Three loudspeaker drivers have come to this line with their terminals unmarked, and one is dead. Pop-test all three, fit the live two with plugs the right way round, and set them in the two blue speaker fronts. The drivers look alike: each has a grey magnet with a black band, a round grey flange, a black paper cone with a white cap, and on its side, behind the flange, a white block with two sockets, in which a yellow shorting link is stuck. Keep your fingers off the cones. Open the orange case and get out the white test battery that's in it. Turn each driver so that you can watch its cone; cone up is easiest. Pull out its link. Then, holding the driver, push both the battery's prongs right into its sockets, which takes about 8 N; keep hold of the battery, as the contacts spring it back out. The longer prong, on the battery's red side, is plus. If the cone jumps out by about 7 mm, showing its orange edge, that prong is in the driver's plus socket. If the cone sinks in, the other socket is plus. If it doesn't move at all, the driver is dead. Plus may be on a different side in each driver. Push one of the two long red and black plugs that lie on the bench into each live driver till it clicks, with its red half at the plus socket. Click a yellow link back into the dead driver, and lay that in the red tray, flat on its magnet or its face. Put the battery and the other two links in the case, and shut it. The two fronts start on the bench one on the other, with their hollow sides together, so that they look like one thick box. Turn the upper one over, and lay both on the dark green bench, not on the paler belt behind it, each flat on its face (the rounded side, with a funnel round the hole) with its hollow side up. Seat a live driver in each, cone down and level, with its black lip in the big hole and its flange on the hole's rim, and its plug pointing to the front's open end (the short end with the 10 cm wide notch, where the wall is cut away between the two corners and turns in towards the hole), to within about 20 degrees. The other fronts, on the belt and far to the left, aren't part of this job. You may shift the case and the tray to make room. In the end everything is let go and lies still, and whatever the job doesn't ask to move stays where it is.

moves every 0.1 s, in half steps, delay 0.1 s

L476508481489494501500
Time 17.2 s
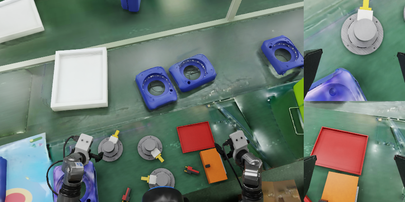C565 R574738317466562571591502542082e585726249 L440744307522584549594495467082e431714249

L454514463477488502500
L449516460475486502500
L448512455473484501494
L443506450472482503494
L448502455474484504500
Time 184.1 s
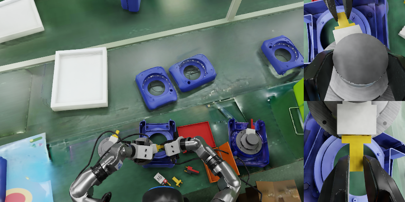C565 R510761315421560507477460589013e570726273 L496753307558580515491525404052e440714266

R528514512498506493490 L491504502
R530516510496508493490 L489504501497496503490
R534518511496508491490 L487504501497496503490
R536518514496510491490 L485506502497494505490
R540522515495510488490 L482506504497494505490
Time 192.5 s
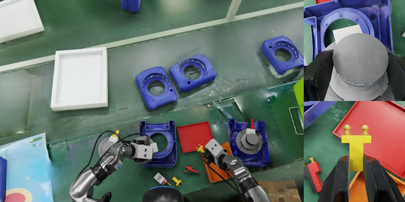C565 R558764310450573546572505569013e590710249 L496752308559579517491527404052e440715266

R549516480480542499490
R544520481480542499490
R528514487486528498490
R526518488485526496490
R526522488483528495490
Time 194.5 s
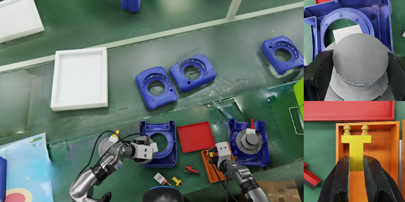C565 R569774305474585546596517522013e590712248 L496752308559579517491527404052e440715266

R505502497
hold
hold
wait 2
R499516502
R500532500
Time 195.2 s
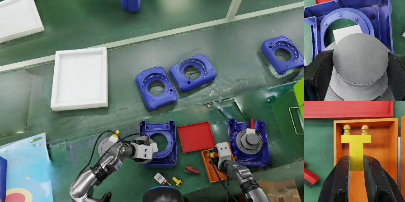C565 R569774304475586545596517522013e589713248 L496752308559579517491527404052e440715266

R499532502
R499526504
R496522507
R494522507
R497520505
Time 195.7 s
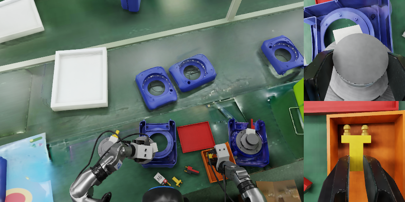C565 R569781305475586545596517521013e588718249 L496752308559579517491527404052e440715266

R497516505
R496514507
R494514509
R494512509
R495508505
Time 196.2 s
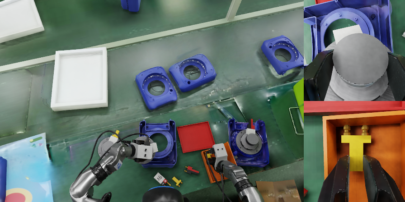C565 R568784306475585545596517522013e587720250 L496752308559579517491527404052e440715266

R496506501
R496504499
R494504498
R494504498
R494504498
R495504497
R496504499
R494504498
R495504497
R497504497
R495504497
R495504497
R495504497500500500514
R495504497500500500509
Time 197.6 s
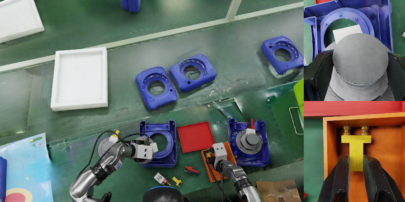C565 R568784307475585546596516522014e587721250 L496752308559579517491527404052e440715266

R497502497499500502505
R501494504
R501496504
R501496504
R501466504
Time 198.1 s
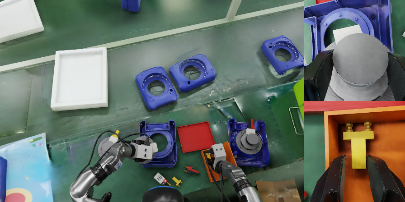C565 R567785306475586545596517521021e587720250 L496752308559579517491527404052e440715266

R501438502
R496436499
R485452509510490503500
R482460522522482502500
R477462531531472500500
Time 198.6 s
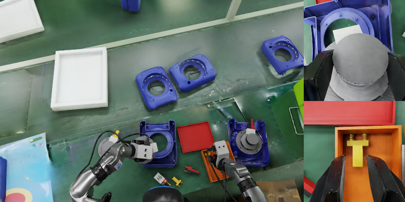C565 R567774308474584548596515525021e589715249 L496752308559579517491527404052e440715266

R477460533536470497500
R470462529534468497500
R465462524534466497500
R459464520534464497500
R457466514532464496500
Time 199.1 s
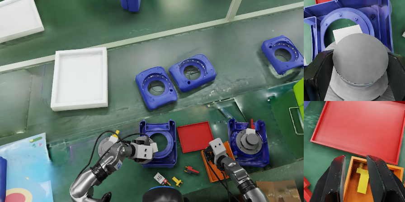C565 R561767314462571560587505549021e589714248 L496752308559579517491527404052e440715266

R454468509530464496505
R450472503528464497505
R447474498528462497505
R443476495528462497500
R442476493526460496500 L497498497514508502490
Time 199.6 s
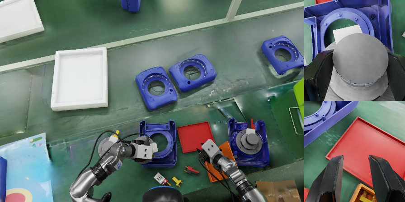C565 R550759315446557561569488572027e589715248 L496752308559579517491527404052e439715265

R440476491526460496500 L495496497528516503490
R441478487524460494500 L495492495540524504490
R440482484524460494500 L497486495544526505490
R439484480524460494505 L498482493544526505490
R440486476524460494505 L498478493543526503490
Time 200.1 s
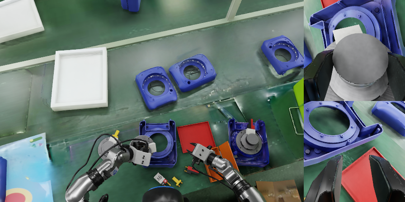C565 R539755313432550554546472584028e588717249 L494752307559576527479547414052e436714261

R443486475522458493505 L498474493543526503490
R443488473522458493500 L498470493543526503490
R446492471522460493500 L500468494545526503490
R446494469521460491500 L498468491543526503490
R447494467521458491500 L498470491543526503490
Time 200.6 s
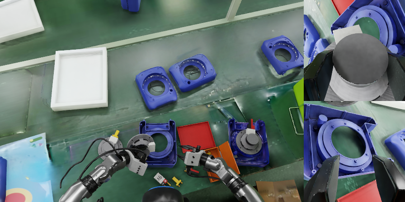C565 R526752308419545538515453587034e587719253 L492746306563567539461571441052e433710254

R447498465521458489500 L498470491543526503490
R451502464520460489505 L498474491542526505490
R454502463520460489505 L496478491542526505490
R456504462520460489500 L496484491540526504490
R456504462520460489500 L494488492540524504490
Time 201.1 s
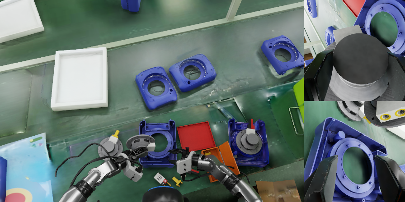C565 R516751301415548520485440578038e584722257 L492741304569556546450583475052e431707249

R460506463520460489500 L493492494540524504490
R463508461520458487500 L491498494543524503490
R465512462520460487500 L492504492543524503490
R468514465519462484500 L489508493540522504490
R472516466519462484506 L491512494540522504490
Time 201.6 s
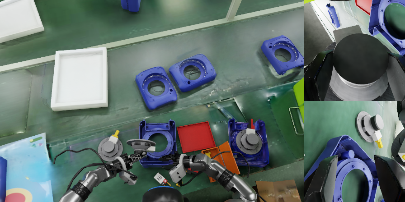C565 R508752295416554505459432561038e581723262 L491740303576544548447584508052e430706246

R474516464519460484506 L489518493540522504490
R478518465519462484500 L489524493542522505490
R481520468521462483500 L491526494542522505490
R483520471521462483500 L491528494542522505490
R485520471521462483500 L490528491542522505490
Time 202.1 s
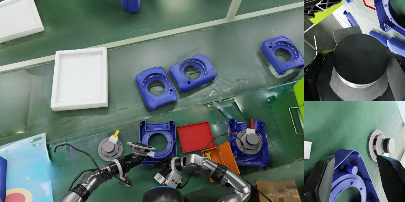C565 R503756288426566490434431531043e576724268 L489745301584531545449573545052e430710246

R489522472520464480500 L490530491542522505490
R490524475520464480500 L490530491542522505490
R492524477522464481500 L490528491542524505490
R495524478522464481500 L489526489542524507490
R499524481522464481500 L489524489542522507490
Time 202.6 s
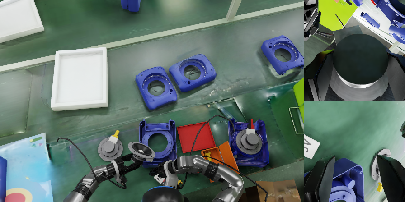C565 R502761283440579485420439500043e571724273 L488751300590520538458553574052e431717247

R500524484522464479500 L489522487542522507490
R502526486522466479500 L489516487540524506490
R503526488524466479500 L489512487540524506490
R506526491524466479500 L490508489526516505490
R510524494524466479500 L495502495514506502490
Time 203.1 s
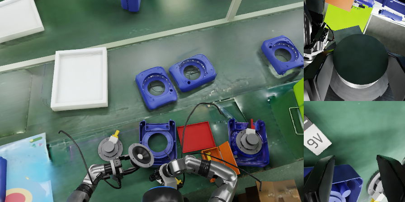C565 R502766281456589486416454472043e567723277 L486754298595515528469530590052e433723248

R511524497525468478500 L497500495
R511524497525468478500 Le499488510
R513524499525466478500 Le499486512
R514522502526466480500 L499502498
R517522507526468480500 L497506497
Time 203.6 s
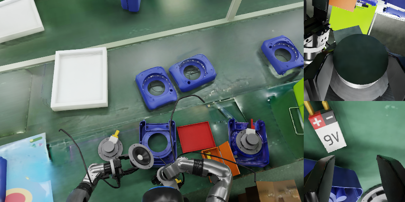C565 R505770281473596495420475445043e562722280 L486754297595514526471525592052e433722250

R517520507524472479500
R510514503518478486500 L499496502
R506512502513484491500
R504512501510486492500
R502514501508486494500
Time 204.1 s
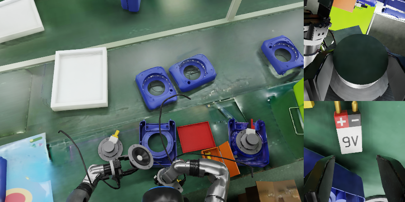C565 R509775283484599507429494430043e559722281 L486754297595514527470526592052e433722250

R504514501508488494500
R503514503508490494500 Le501490511
R499510498505492497500 Le501490511
R497506497
R497502495 L499508496
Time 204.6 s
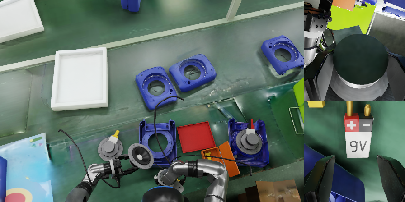C565 R510777284488599512433500426043e558723281 L486754297595514527470526592052e433720251

R495502495
R495502495
R495502495
R497500495
hold
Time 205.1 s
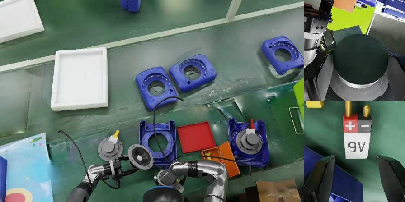C565 R509777283488599511434500425043e558723281 L486754297595514527470526592052e433721251

hold
hold
R498516499
R496528501
R497534503499500498500
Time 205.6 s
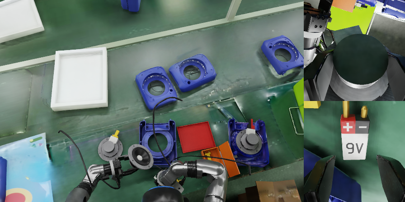C565 R509778283487599511434499425043e558723281 L486754297595514527470526592052e433721251

R501530504
R503524503
R504520501
R500518500
R500520500
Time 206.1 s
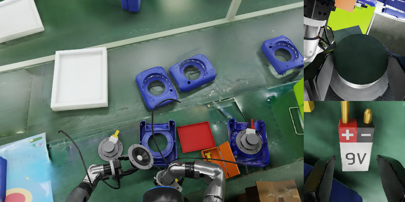C565 R508783283488599510434500425043e556726281 L486754297595514527470526592052e433721251

R499520502
R501518502
R502510501
R502506499
R502504499498502499460
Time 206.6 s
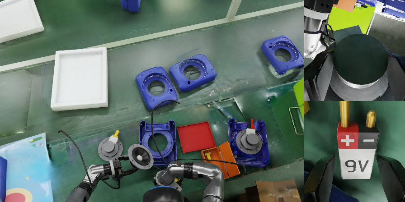C565 R508786284488599511434500425043e555727280 L486754297595514527470526592052e433721251

R502504499498502499460
R501502498500500500471
R501502498500500500470
R502502499500500500470
R502502499
R502502499
R502502499
R502502499
R503502497
R502502499
R502502499
R502502499
R502502499
R502502499
R502502499
hold
R502502499
R502480499496506499490
R502456499497510497490
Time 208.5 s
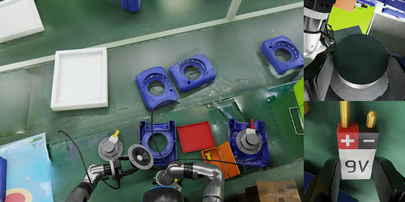C565 R508786284488599511434500425031e555727280 L486754297595514527470526592052e433721251

R499450496490524497490
R492458498485534500490
R496466499482542499490
R497466503484546498490
R498462506485546496490
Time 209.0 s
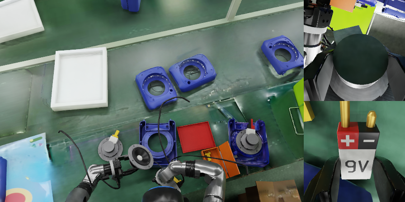C565 R509779283493600504420497440031e556725281 L486754297595514527470526592052e433721251

R498458506484546498490
R501454504484546498490e506460516
R501454504484546498490e506454518
R502456501483544495490
R502460494478544496490
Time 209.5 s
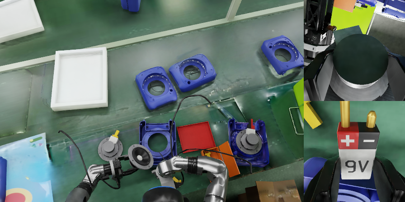C565 R511771284497600493403495475031e558718283 L486754297595514527470526592052e433721251

R504456501482544497490
R503454505484546498490e508456510
R501458504484546498490e508450510
R503464503482546497490
R505472497480544497490
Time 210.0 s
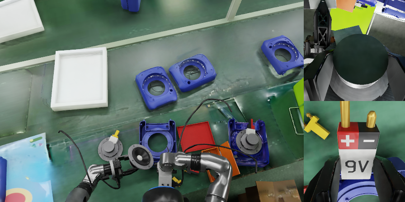C565 R513764285497599483400498506031e560712284 L486754297595514527470526592052e433721251

R503470503482544497490
R500472506484544498490e503466503
R502476509484546498490e503462503
R504486507485546496490
R503494505483546495490
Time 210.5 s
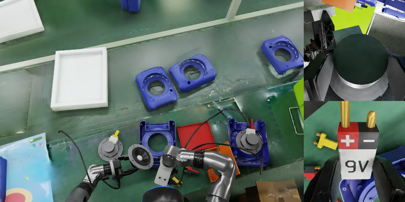C565 R515760285493595471409505541031e562708284 L486754297595514527470526592052e433721251

R502494509485546496490
R501498511485548496490
R501500513484548498490
R499504512484548498490e502494501
R498506514486546498490e502494501
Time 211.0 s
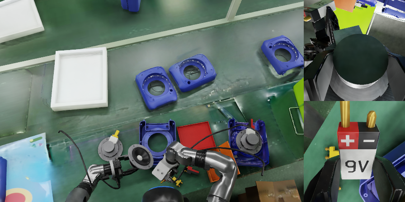C565 R516761286486592463425515565031e563708284 L486754297595514527470526592052e433721251

R501510513485546496490
R499510512485546496490
R497510512485548496490
R491508510485546496490
R491506512486546496490
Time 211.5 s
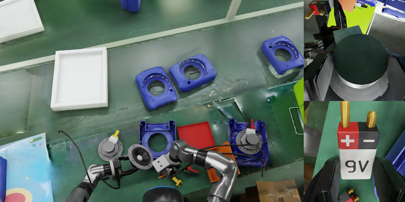C565 R517766287476587458455528585031e563710283 L486754297595514527470526592052e433721251

R491504512486546496490
R489500511486546498490
R486496513484546498490
R484494512484546498490
R482488512490534499490
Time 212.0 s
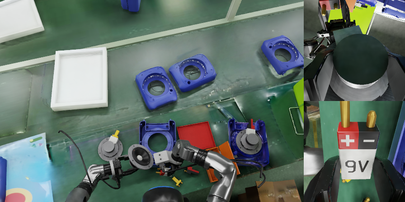C565 R516768288466584458484539591031e563713283 L486754297595514527470526592052e433721251

R480484511494522500490
R479480511498514501490
R478480513498512501490
R478478513499510502490
R480480511499508502490
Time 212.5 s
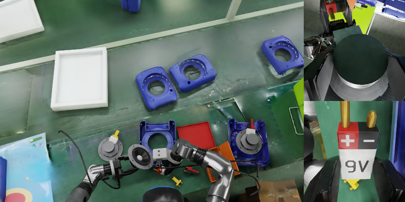C565 R513767289462583459499544590031e561714283 L486754297595514527470526592052e433721251

R485484509
R489486510
R492486508
R492486508
R492486508
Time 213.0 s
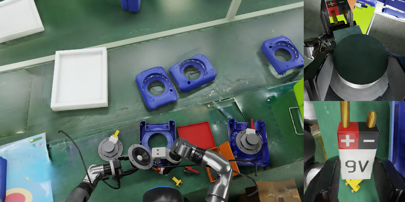C565 R512767290461582459501545589031e560714284 L486754297595514527470526592052e433721251

R494490507
R497494503
R498496501
hold
hold
